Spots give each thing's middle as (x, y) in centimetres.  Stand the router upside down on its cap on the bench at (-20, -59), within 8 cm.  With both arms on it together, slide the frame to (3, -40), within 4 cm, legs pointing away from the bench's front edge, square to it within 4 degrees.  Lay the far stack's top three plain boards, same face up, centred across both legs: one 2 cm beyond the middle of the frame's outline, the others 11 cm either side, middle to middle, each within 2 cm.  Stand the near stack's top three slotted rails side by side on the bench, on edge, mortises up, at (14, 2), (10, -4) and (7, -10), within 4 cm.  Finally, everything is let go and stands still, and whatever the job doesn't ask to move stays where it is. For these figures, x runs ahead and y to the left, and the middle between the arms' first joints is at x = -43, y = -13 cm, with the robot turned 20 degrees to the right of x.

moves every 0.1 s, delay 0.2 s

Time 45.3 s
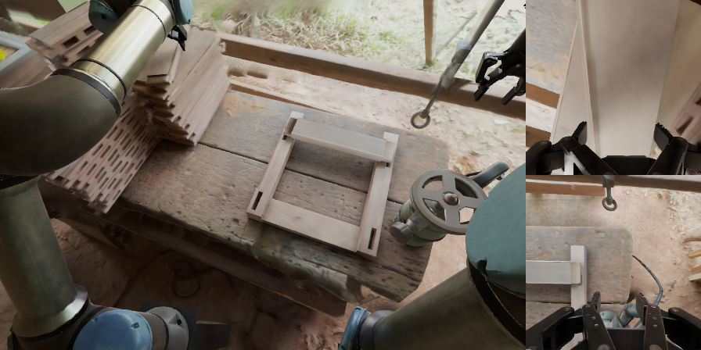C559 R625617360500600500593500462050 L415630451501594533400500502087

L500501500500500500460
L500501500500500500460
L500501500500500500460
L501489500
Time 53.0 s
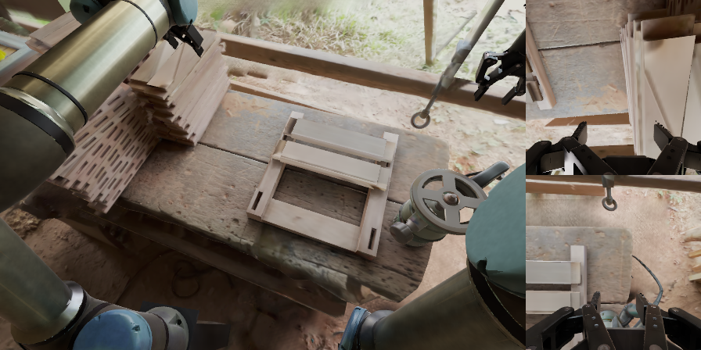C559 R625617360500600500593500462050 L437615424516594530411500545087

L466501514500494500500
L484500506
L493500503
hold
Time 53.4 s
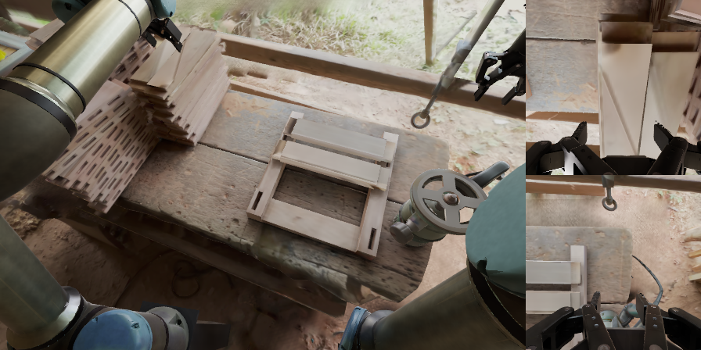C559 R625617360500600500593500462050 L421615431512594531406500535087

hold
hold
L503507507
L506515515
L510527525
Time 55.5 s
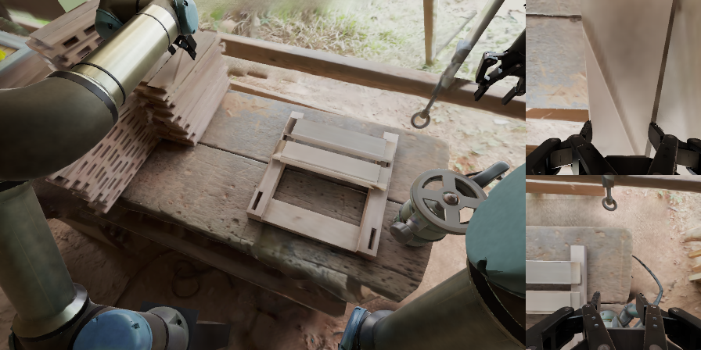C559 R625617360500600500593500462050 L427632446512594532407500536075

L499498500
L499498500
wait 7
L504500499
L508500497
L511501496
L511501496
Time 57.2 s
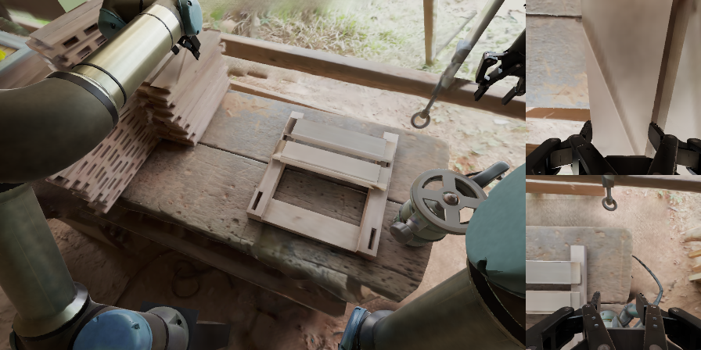C559 R625617360500600500593500462050 L430631444512594532407500536075

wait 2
L500500500500500500514
L500500500500500500512
L500500500500500500512
L500500500500500500509
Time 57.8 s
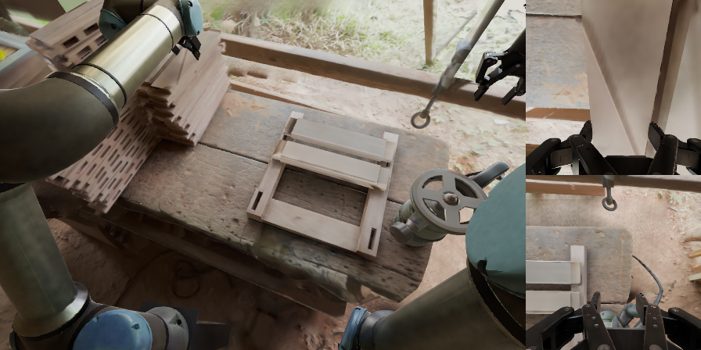C559 R625617360500600500593500462050 L430631444512594532407500536077

hold
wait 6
L500506500
L501511500
L502514501
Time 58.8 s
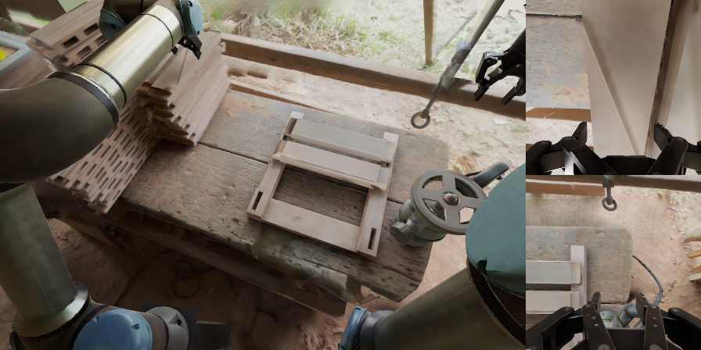C559 R625617360500600500593500462050 L430632444512594532407500536087

L502514501499500500500
L502511501499500500460
L501507500499500500460
L501504500499500500460
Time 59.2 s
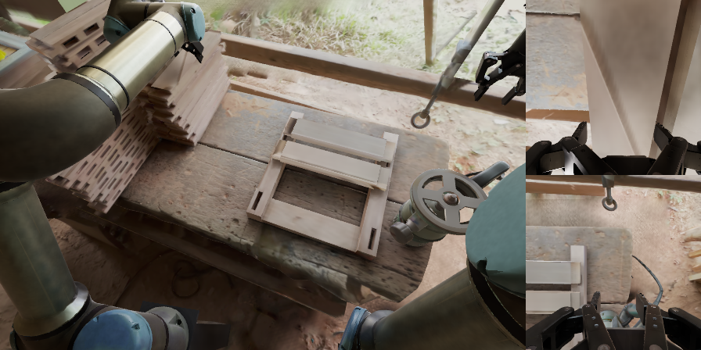C559 R625617360500600500593500462050 L431635444512594532407500536087

L500504500499500500460
L500504500499500500460
L501504500500500500460
L501504500
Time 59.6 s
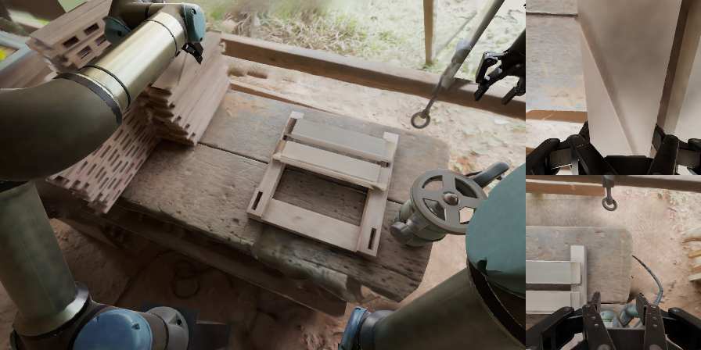C559 R625617360500600500593500462050 L431636444512594532407500536077

L500504500
L500504499
L500504499
L500504499
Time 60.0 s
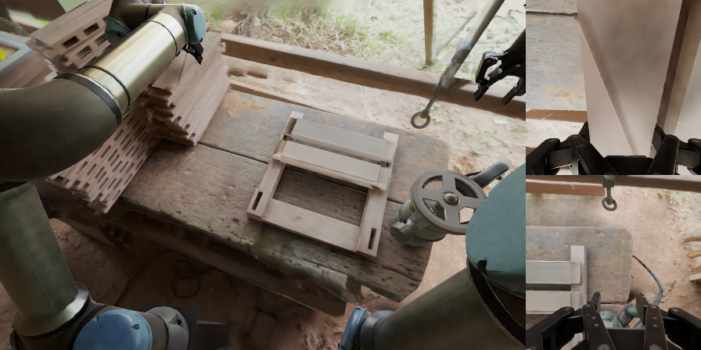C559 R625617360500600500593500462050 L431636445512594533407500536077

L500504499
L500504499
L500504499
L500504499
L501491499
L501478499
L517469491499504500490
L532468483500507500490
L553480471500512500490
L560490465500514500490
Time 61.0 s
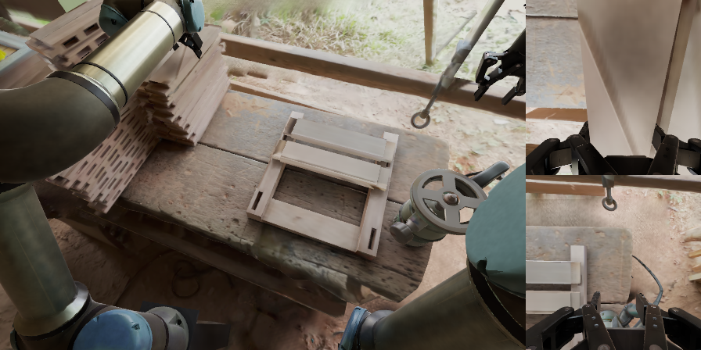C559 R625617360500600500593500462050 L436627441514594531408500539076

L565500458500518500490
L563502456501519500490
L558507450501522500490
L555510447500523500490
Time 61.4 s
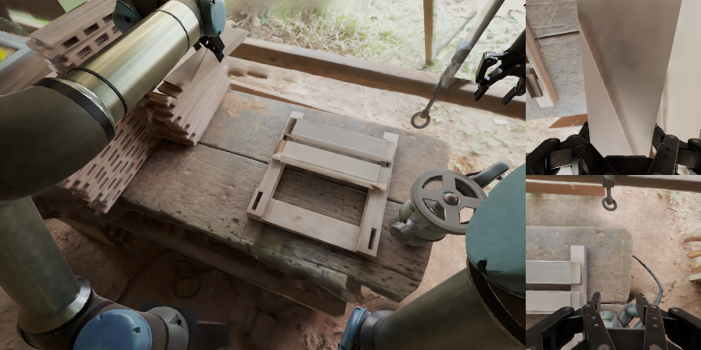C559 R625617360500600500593500462050 L456625429518594528416500555076

L549515443500526500490
L546518441500527499490
L543519439500528499490
L543519439500528500490
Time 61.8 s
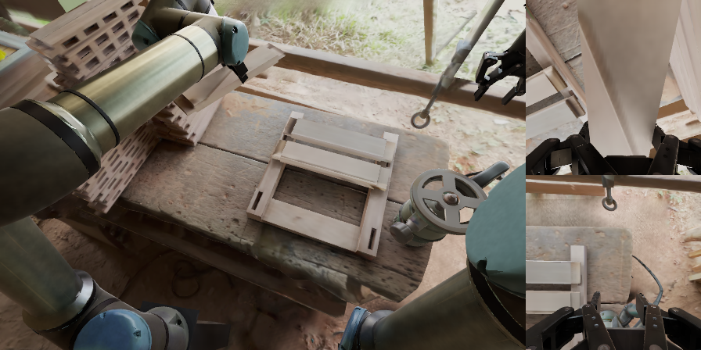C559 R625617360500600500593500462050 L476630409526594521437500578076

L544519439501528500490
L543520439501528500490
L543520439500528499490
L543520439500528500490
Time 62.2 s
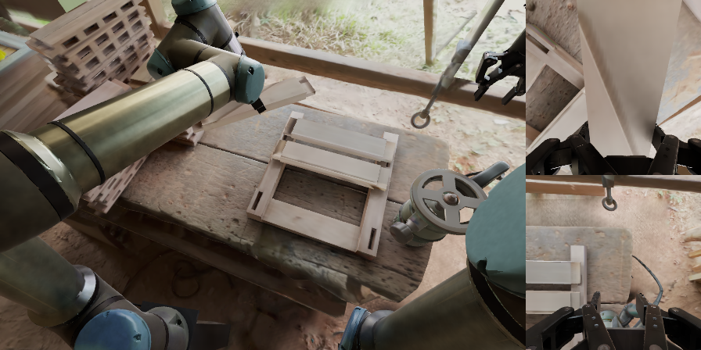C559 R625617360500600500593500462050 L491638386532594511469500595076

L544519439500528500490
L544519439500528500490
L543524442500526499490
L543529444500525499490
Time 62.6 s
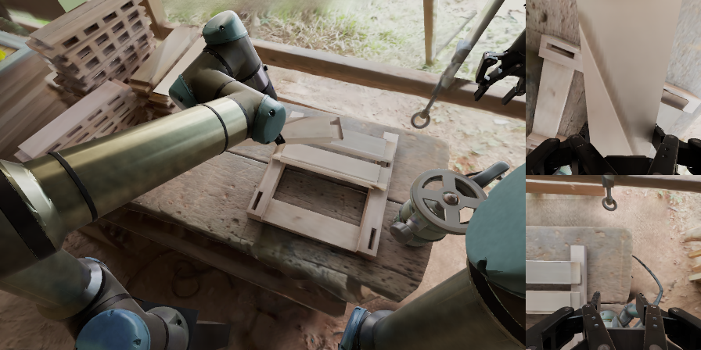C559 R625617360500600500593500462050 L507645363533594498504500600076

L543539452500520500490
L543547459500516500490
L539554471500508500490
L535555479500504500490
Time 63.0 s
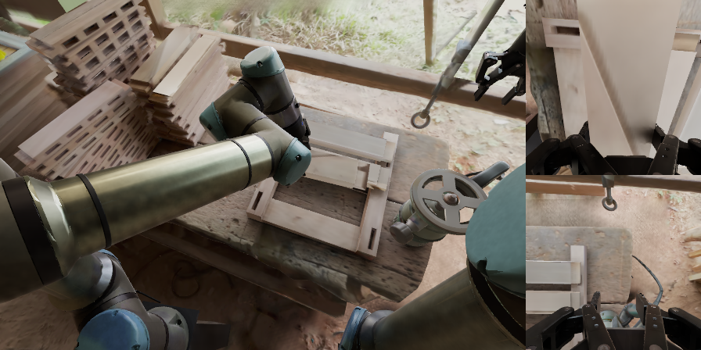C559 R625617360500600500593500462050 L523657343532594489533500594076

L525544488
L518533492
L508516497
L504508498
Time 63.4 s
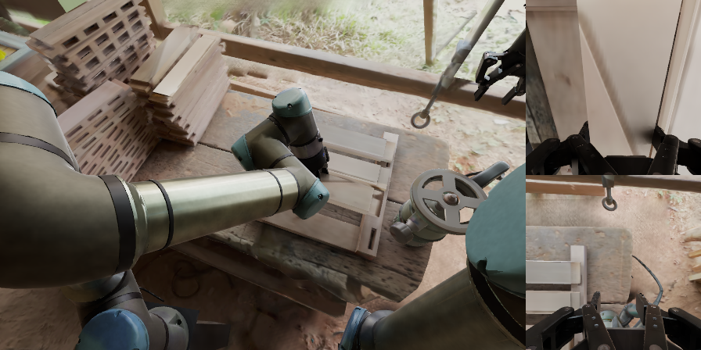C559 R625617360500600500593500462050 L535674336532594487538500592076

hold
hold
L500506500
L500511500
L500514500
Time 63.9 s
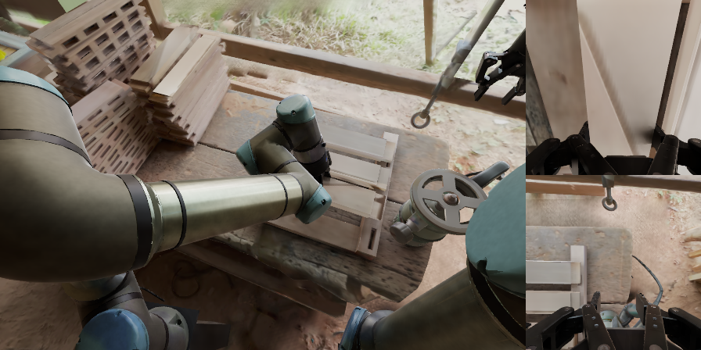C559 R625617360500600500593500462050 L536677335531594487538500592076

L500512500
L500508500500500500514
L500505500500500500511
L500503500500500500511
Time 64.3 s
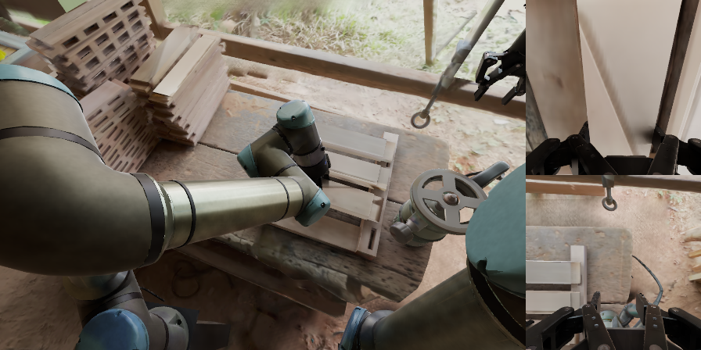C559 R625617360500600500593500462050 L536681335532594487538500592076

L500502500500500500508
hold
hold
hold
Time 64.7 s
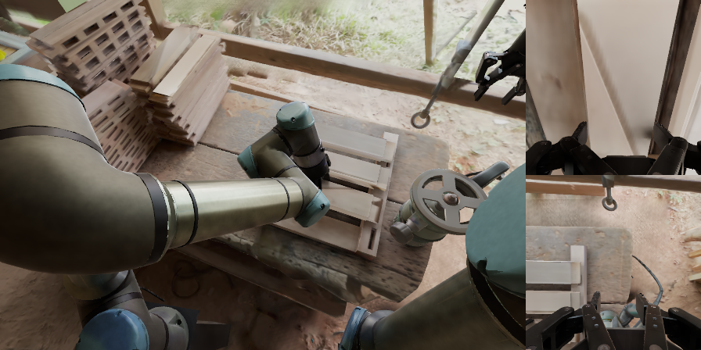C559 R625617360500600500593500462050 L536682335532594487538500592087

R495500500501497499500 L495489501
R489500500502495499500 L491476503
R480499500504490499500 L483458507500498500500
R476499500505488499500 L478449509500496501500
R469499499506483499500 L468441512499491502500
R465499499507481499500 L461438513499487503500
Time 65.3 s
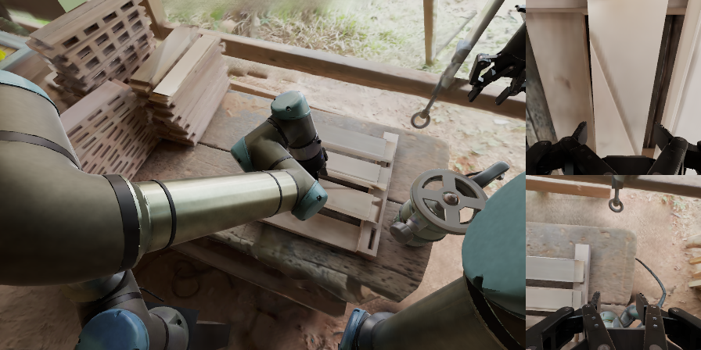C559 R621617360501600503595500470050 L532673336531594487537500593087

R461499499508479499500 L455437514499484504500
R460499499508479498500 L453437514499484504500
R459499499508478498500 L448442514499483504500
R459499499508478498500 L443447512499483504500
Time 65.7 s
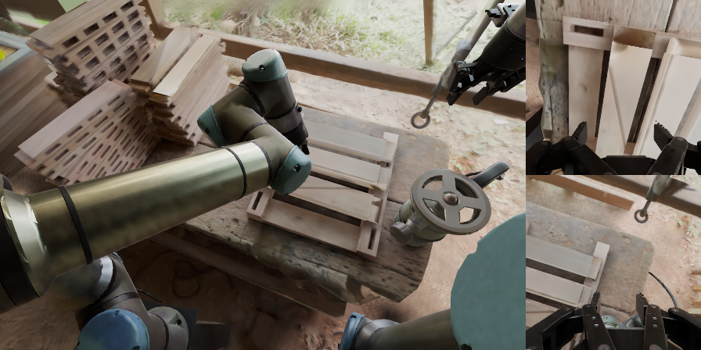C559 R608617359500599512600501494050 L517651341529595491522503598087

R459499499508478498500 L436456510499483504500
R459500499508479498500 L432462509499483504500
R459500499508478498500 L427471507499483504500
R459500499508478499500 L426476506499483504500
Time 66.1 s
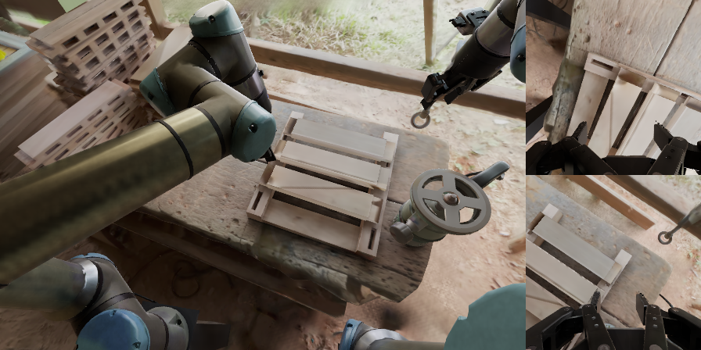C559 R593617359498598522598497521050 L496632345525597495500505600087

R458499498508478499500 L424479505499484504500
R458499498508479499500 L424480504499484504500
R458499498508479498500 L424480504499484504500
R459499499508478498500 L424481505499484504500
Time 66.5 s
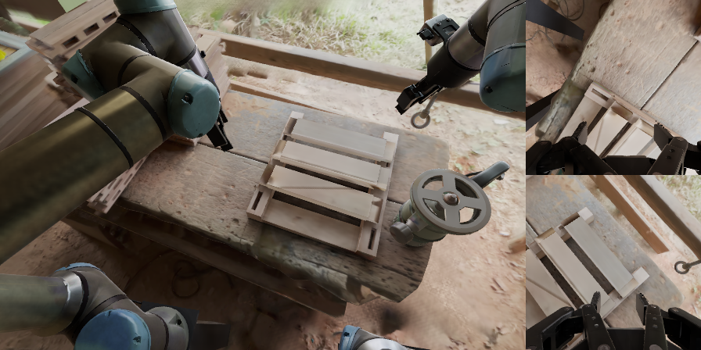C559 R578617359492595531588492547050 L468624348520598498478506597087

R459499499508478498500 L424481505499484504500
R459499499508478498500 L424480505499484504500
R459500498508478498500 L424480504499484504500
R459500498508478498500 L424480504499484505500
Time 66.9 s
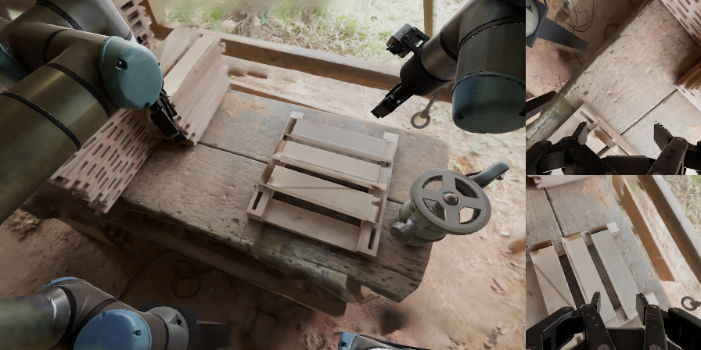C559 R563616359485592537571484568050 L440617350515599500458506591087

R458500498508478499500 L424483506498484505500
R458499498508479499500 L423484508498484504500
R458499498508479498500 L423487512499485503500
R459499498508478498500 L423489514499486504500
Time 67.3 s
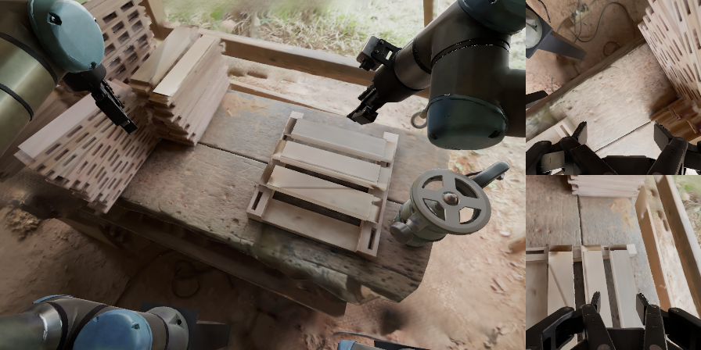C559 R548616358476588541550475583050 L412610352509600501440505580087

R461500498507479498500 L425493518499486504500
R463501498507480499500 L425495521499486504500
R468501499506484499500 L430499523499487503500
R473501499505486499500 L434500523499489503500
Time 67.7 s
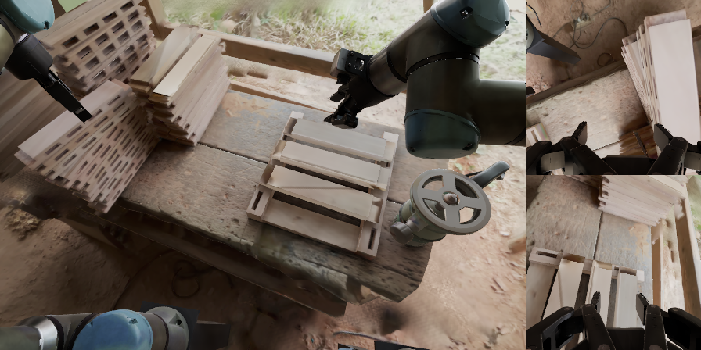C559 R533616358467585542525465590050 L384607358504600501426502567087

R480501499503490499500 L451501518499492502500
R484500499503492499500 L463501514500494502500
R492500500502496500500 L483501507
R496500501 L492500503
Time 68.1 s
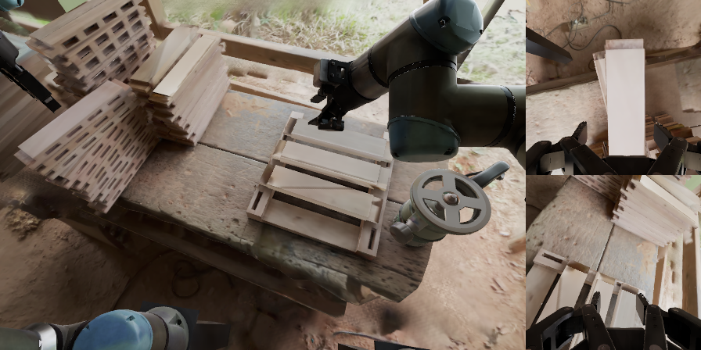C559 R523616357461582541509459591050 L361607366500600500417500556087

R500501500
hold
hold
hold
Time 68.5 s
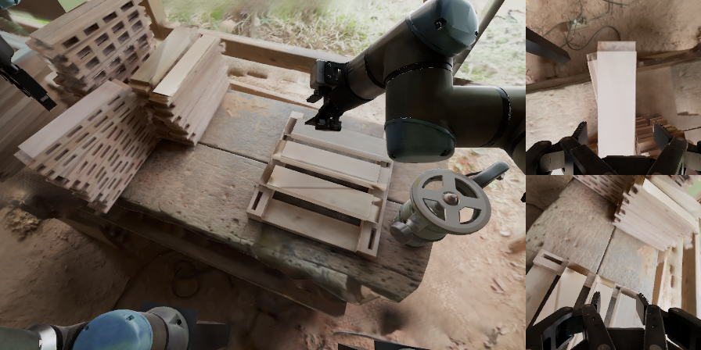C559 R522616357460582541507458591050 L359607367500600500417500555087

L500512499
L501524499
L501539498
L502545498
L502539498
L501529499
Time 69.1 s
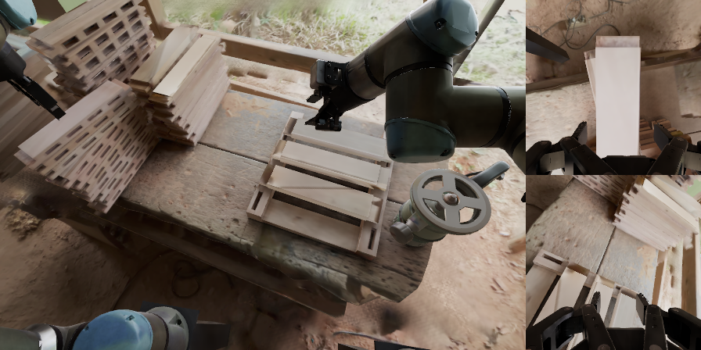C559 R522616357460582541507458591050 L359619366500600500417500555087

L500519500
L500518500
L500512500499500500460
L500507500499500500460
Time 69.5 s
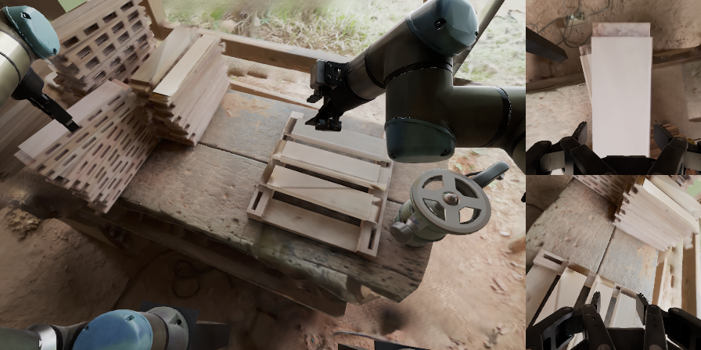C559 R522616357460582541507458591050 L359627366500600501417499555087

L500503500499500500460
L501501500500500500460
L501501500500500500460
L501501500500500500460
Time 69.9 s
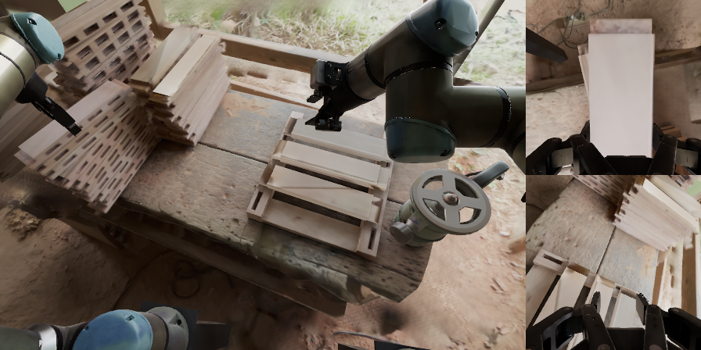C559 R522616357460582541507458591050 L359629366500600500417500555074

hold
R489500500502496499500 L502490500
R477500499504493499500 L502479499
R457500499508486499500 L519473493499500496490
R447500498511483500500 L535477486497500492490
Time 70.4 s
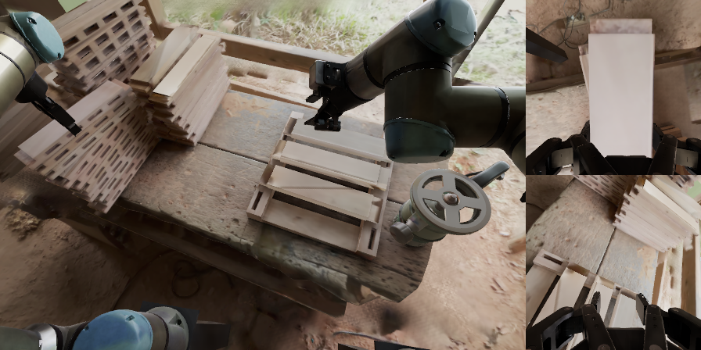C559 R519616357459581541503456590050 L360626366500600499417500555074

R435501498513479499500 L555488479495500487490
R432501497514478499500 L562495477494499486490
R428501497514477499500 L567504476493497484490
R429499497514477499500 L567508478491495483490
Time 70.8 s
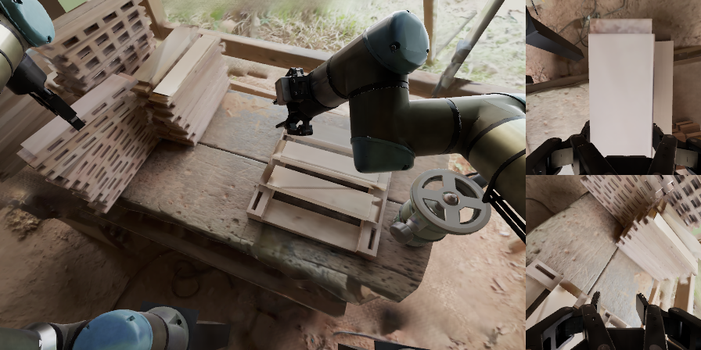C559 R500616357451576542485445582050 L373621361511599495417512555074

R428499497514478499500 L567513480489493480490
R429499497515478499500 L568516482488491479490
R428500497515478499500 L562516484488491480490
R429500497515477499500 L556516486489492482490
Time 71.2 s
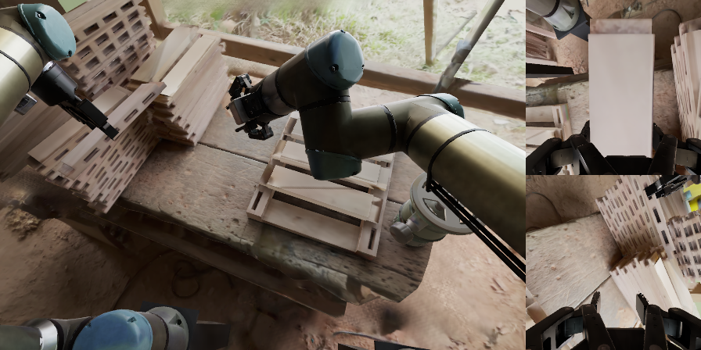C559 R471615355439568539460430560050 L401625351538591483420541544074

R434500498513479499500 L541511490491494487490
R440500498512481499500 L531509492494495490490
R455501498509486499500 L515504496497498495490
R466501498507489499500 L506502498
